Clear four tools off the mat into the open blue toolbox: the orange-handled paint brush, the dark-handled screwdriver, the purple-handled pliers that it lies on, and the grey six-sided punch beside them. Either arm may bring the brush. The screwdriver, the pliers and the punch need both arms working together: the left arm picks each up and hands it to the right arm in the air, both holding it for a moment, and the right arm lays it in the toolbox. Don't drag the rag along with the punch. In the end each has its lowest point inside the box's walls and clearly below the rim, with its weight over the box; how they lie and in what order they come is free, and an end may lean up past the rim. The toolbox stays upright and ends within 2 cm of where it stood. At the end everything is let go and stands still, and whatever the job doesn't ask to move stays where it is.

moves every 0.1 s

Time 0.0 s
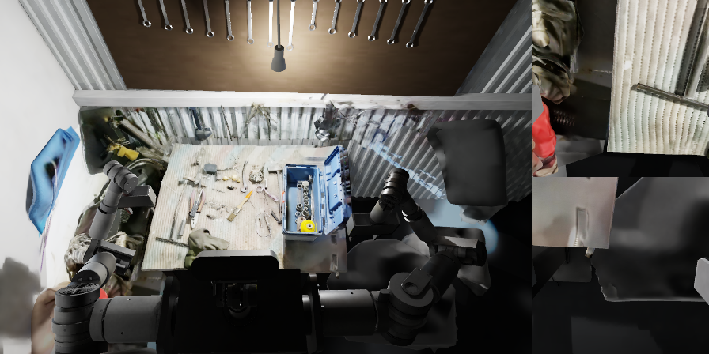C557 R590775358499600500600501504080e647750338 L377790393499600500600501507080e354767341

R500501499e502501497
R500503496499501503500e507502489
R502505491498503507500e515504476
R504507485498504510500e522505464
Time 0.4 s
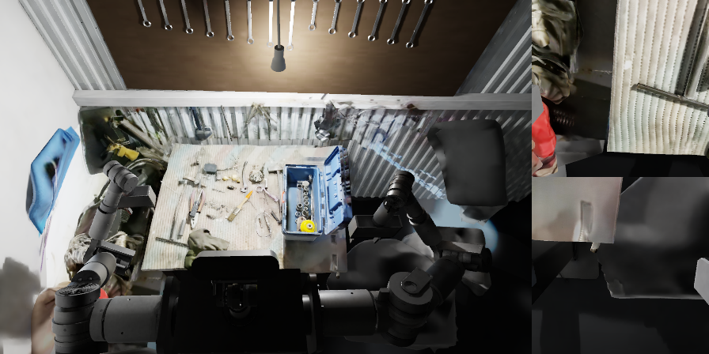C557 R591776355492600498600508502080e651750331 L377790393499600500600501507080e354767341

R507507481497505511500e528502453
R511504479497507512500e531496444
R514500478499509512500e534489434
R516495477500510512500e534479428
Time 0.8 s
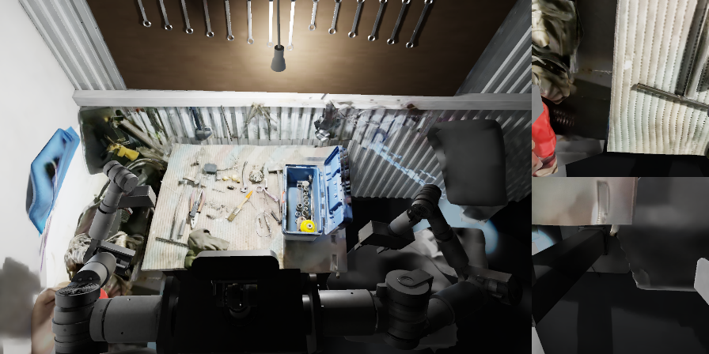C557 R594776347472596498596527492080e664747308 L377790393499600500600501507080e354767341

R518488478500511510500e533466425
R519480482502511508500e529450428
R520472486504509505500e524436431
R516466490504508503500e518422440
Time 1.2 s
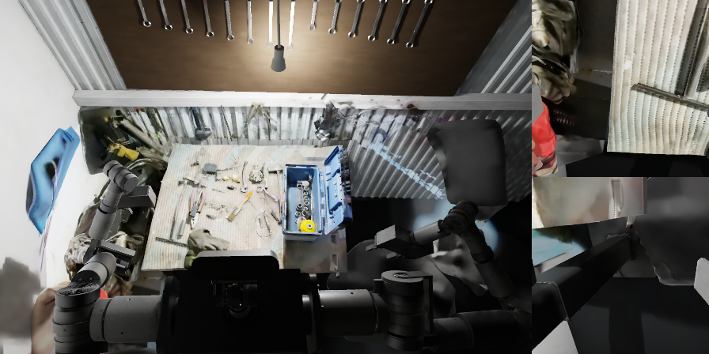C557 R599765341460591507589541482080e675725281 L377790393499600500600501507080e354767341

R511462497505506500500e510410452
R501459503506503499500e501399467
R492459509505500497500e492397486
R481462514505497496500e483397505
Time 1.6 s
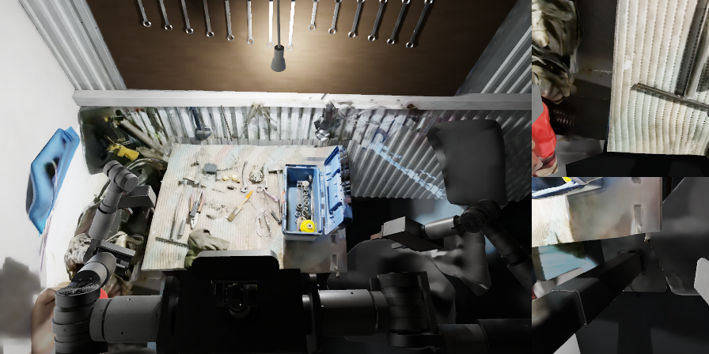C557 R596746345458589518588544484080e675687270 L377790393499600500600501507080e354767341

R466470516504493496500e475402523
R455478517502491496500e468410538
R446486516500490497500e462421551
R440496512499489499500e458435557
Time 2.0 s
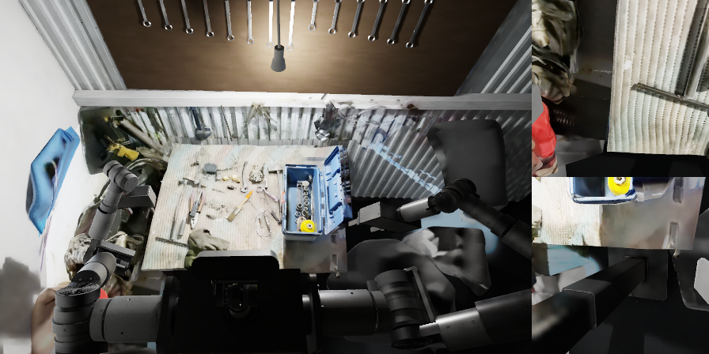C557 R575736353457589517590543498080e662652285 L377790393499600500600501507080e354767341

R435503508499488500500e456448561
R437509501497489501500e456462560
R441512496496490502500e459474556
R449514493496491501500e463483550
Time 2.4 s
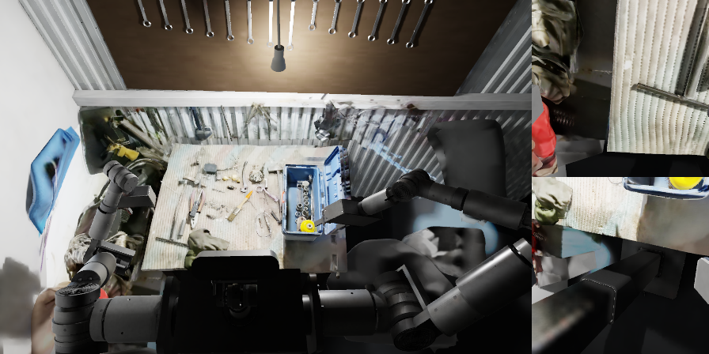C557 R548738354453588508588546511080e645637307 L377790393499600500600501507080e354767341

R457513492497492502500e469490541
R469510492498495502500e477495529
R483507494498497500500e486497517
R494503498e494499507
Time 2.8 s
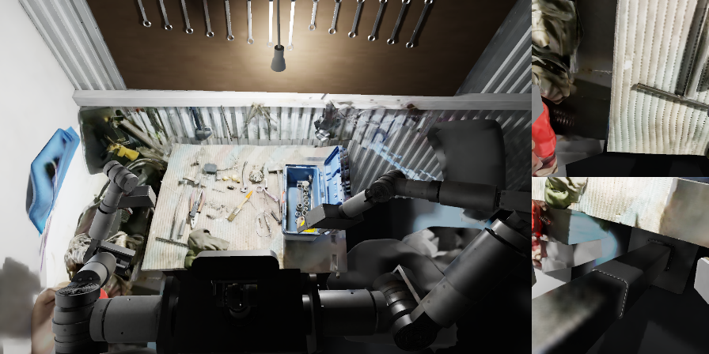C557 R537742351451587501586548516080e636634318 L377790393499600500600501507080e354767341

hold
hold
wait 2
L505502503500501499500e502500502
L520506511500504498500e509498506
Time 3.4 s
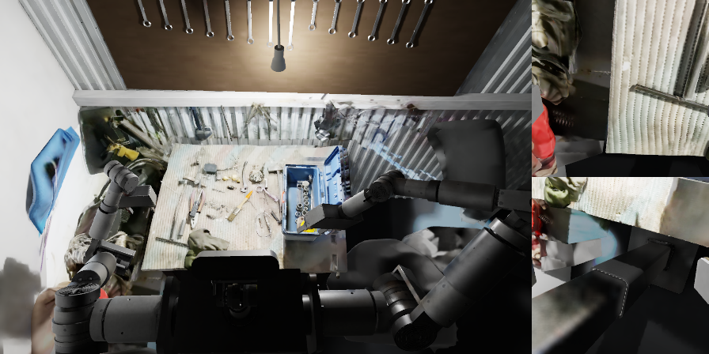C557 R537742351451587501586548516080e636634319 L379791394500600500600500505080e356767342

L541512520499507496500e518496513
L560516528499510495500e528494519
L575519532500512494500e535491522
L589521532501514494500e541488524
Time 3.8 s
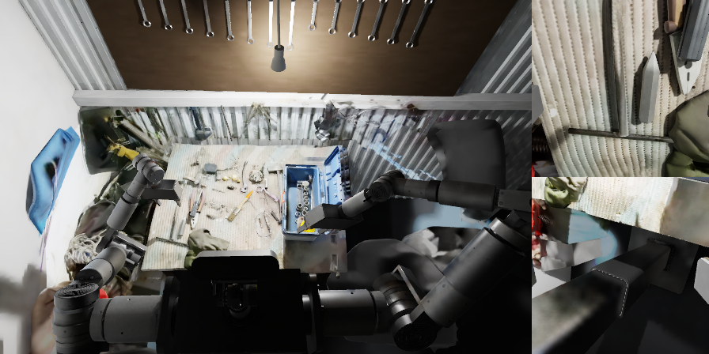C557 R537742351451587501586548516080e636634319 L406799407508600499599492490080e367764350

L595522529501515496500e547483525
L599521526503516497500e551479525
L597518524505516498500e552476522
L590517521506515499500e553473519
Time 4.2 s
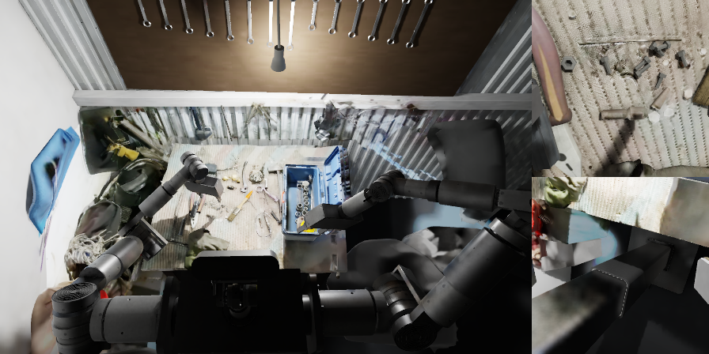C557 R537742351451587501586548516080e636634319 L447808419513599502594488467080e387756360

L580513519508514501500e550472515
L569510517509512502500e547472512
L557506516509511502500e541474508
L544502514508509502500e534477505
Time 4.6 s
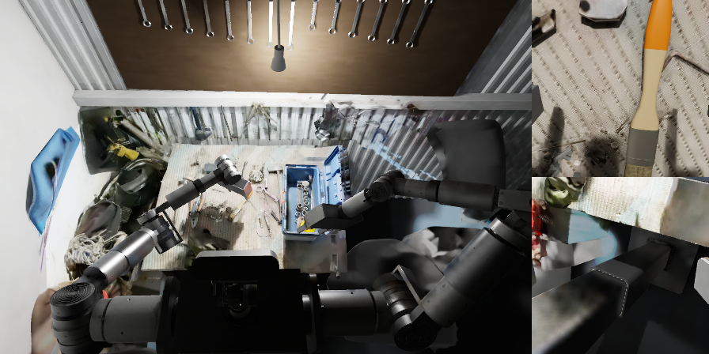C557 R537742351451587501586548516080e636634319 L474813428512598513586496450080e405746364

L531500511506506502500e526482503
L517499506504504502500e515489501
L507499502e505496500
hold
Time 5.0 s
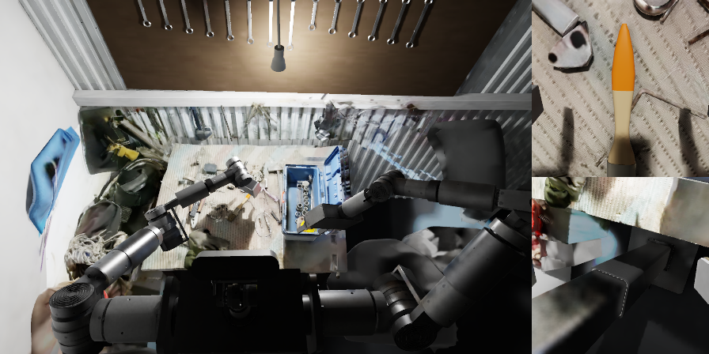C557 R537742351451587501586548516080e636634319 L481813430511598517584500445080e411741365

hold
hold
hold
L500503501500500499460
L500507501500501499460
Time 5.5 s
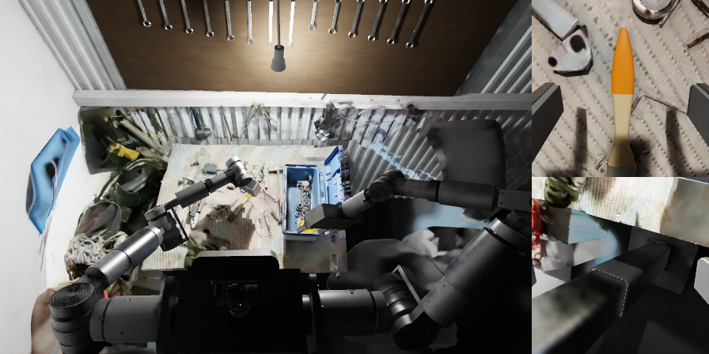C557 R537742351451587501586548516080e636634319 L481813430512598518583499445052e412741365

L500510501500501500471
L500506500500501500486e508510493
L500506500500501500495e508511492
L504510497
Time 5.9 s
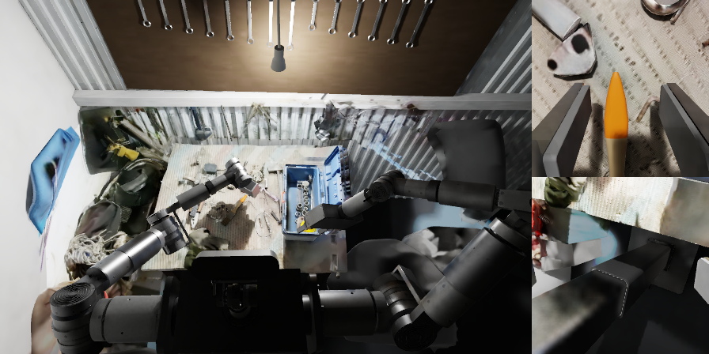C557 R537742351451587501586548516080e636634319 L480817431512598518583500444032e413744363

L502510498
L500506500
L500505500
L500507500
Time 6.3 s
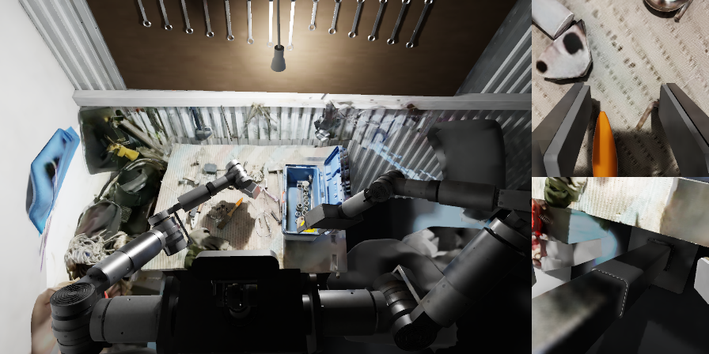C557 R537742351451587501586548516080e636634319 L481819431512598518583500444032e414745362

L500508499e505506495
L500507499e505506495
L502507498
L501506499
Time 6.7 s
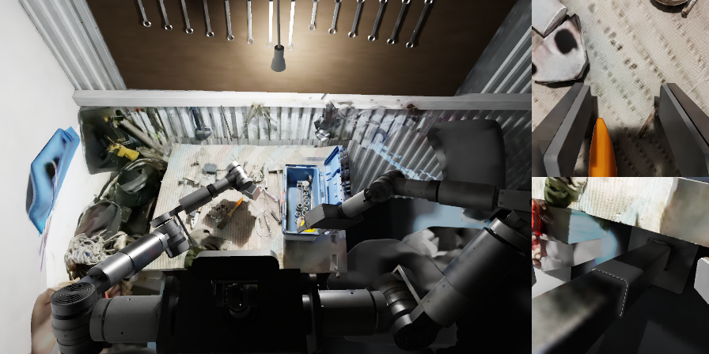C557 R537742351451587501586548516080e636634319 L481822431512598518583500444032e415747361

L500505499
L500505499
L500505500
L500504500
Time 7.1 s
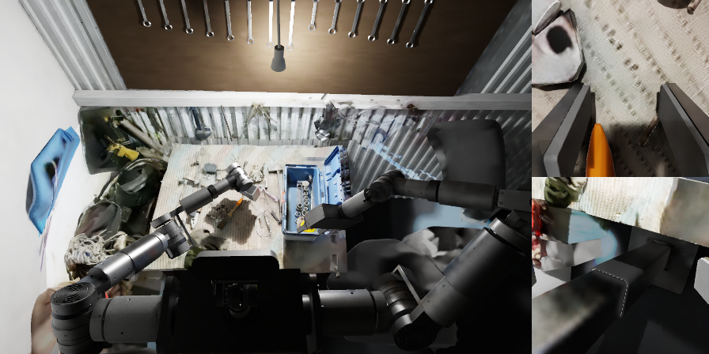C557 R537742351451587501586548516080e636634319 L481824431512598517583500444032e415748361

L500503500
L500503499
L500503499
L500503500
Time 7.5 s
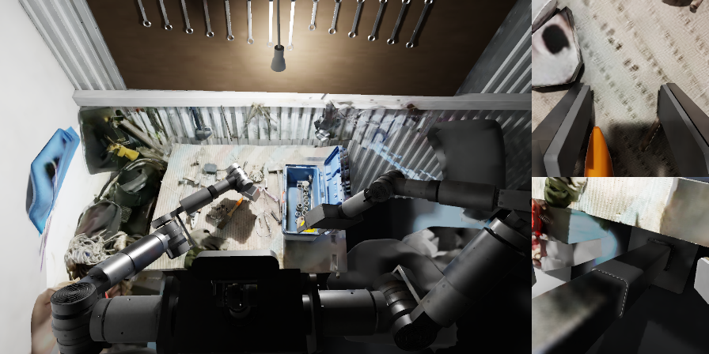C557 R537742351451587501586548516080e636634319 L481825431512598517583500444032e415748361

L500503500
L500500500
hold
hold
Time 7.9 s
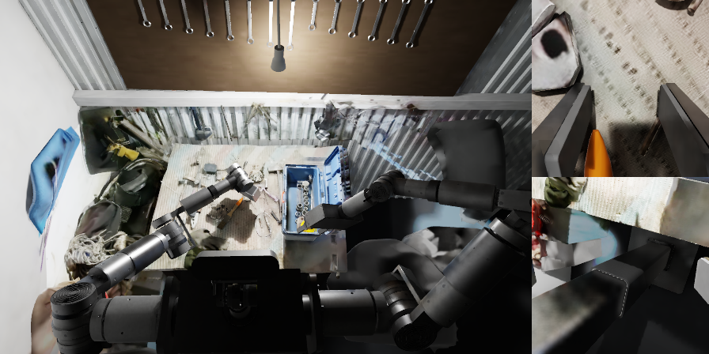C557 R537742351451587501586548516080e636634319 L481825431512598518582500443032e416747361

hold
L500494500
L500486500
L493479495
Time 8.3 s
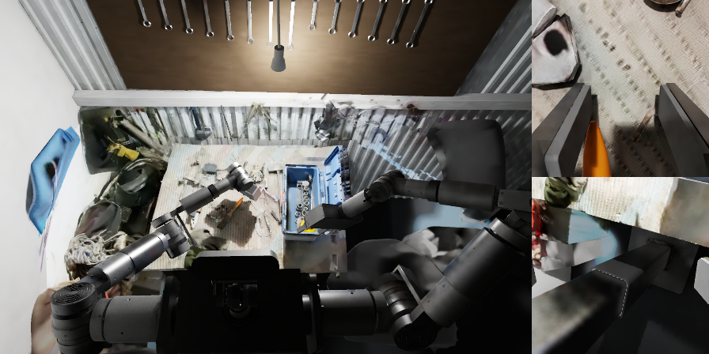C557 R537742351451587501586548516080e636634319 L481821430512598517582500443032e414748361

L485475489
L479478486500499500500
L476482483500498500500
L480487486
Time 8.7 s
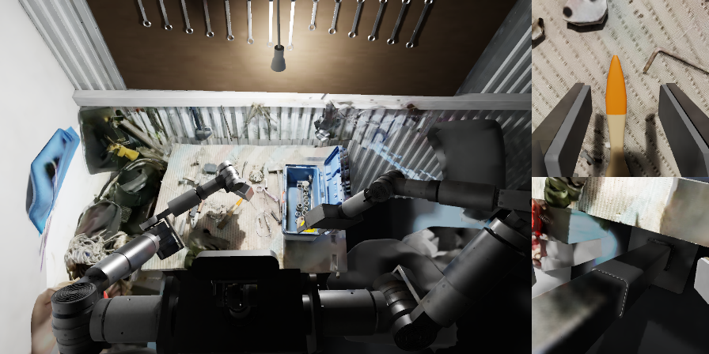C557 R537742351451587501586548516080e636634319 L474812425512598518583500445032e405752361

L485491491
L492496495e496508496
L498500499e502505496
L501502499
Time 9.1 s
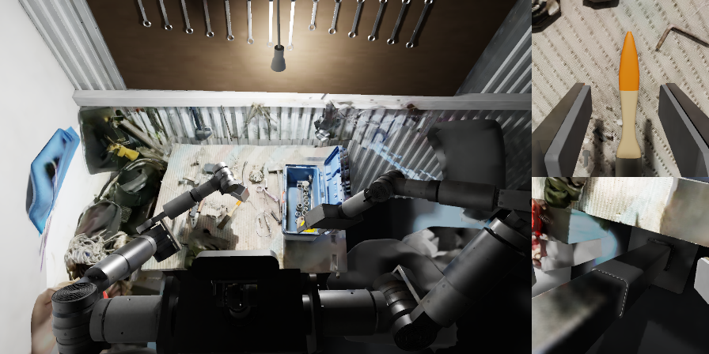C557 R537742351451587501586548516080e636634319 L469810422511598518584500445032e401755360

hold
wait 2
L500504499
L501508499
L501510499
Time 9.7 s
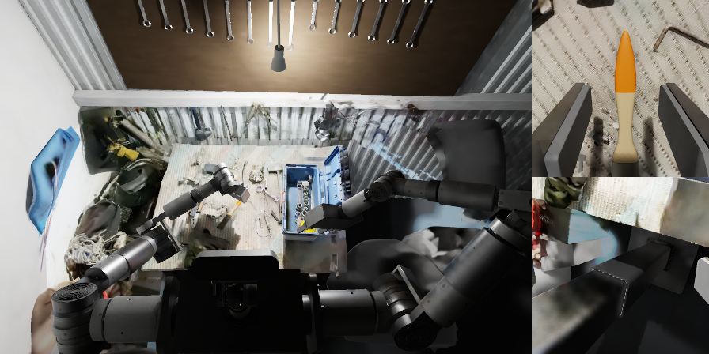C557 R537742351451587501586548516080e636634319 L470812422512598517584500445032e401756359

L500506499
L500506499
L500508499
L500510499
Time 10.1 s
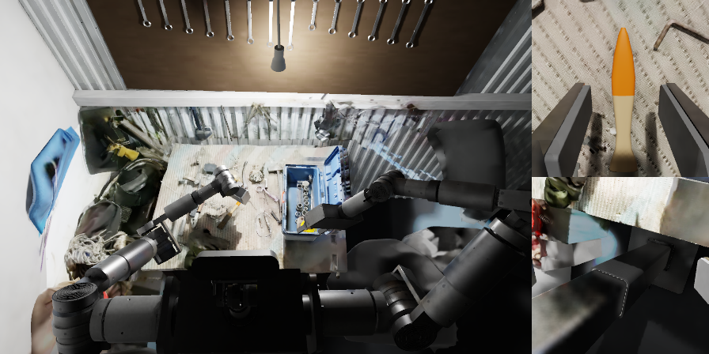C557 R537742351451587501586548516080e636634319 L470815422512598517584500445032e401757358

L500506499
L500506499
L500508500e505506495
L500510499e505507494
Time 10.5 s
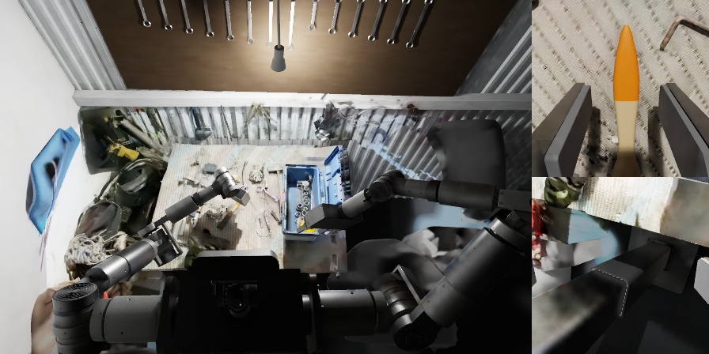C557 R537742351451587501586548516080e636634319 L470818422512598518584500445032e402758357

L502506498
L500506499
L500508500
L500508500
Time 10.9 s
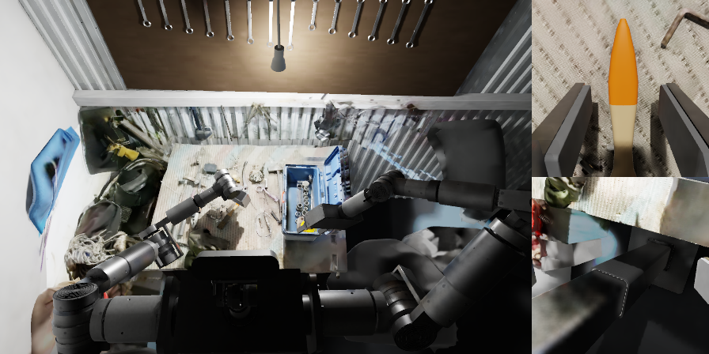C557 R537742351451587501586548516080e636634319 L470821421512598517584500445032e402760356

L500507499
L500506499
L500506500
L500505500
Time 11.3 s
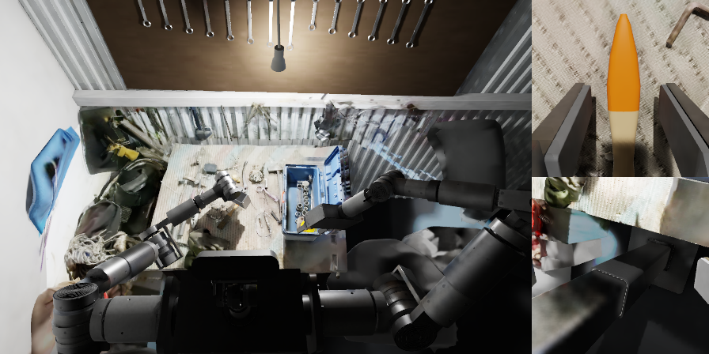C557 R537742351451587501586548516080e636634319 L470823421512598517584500446032e403761356

L500505500
L500504500
L500504499
L500503499
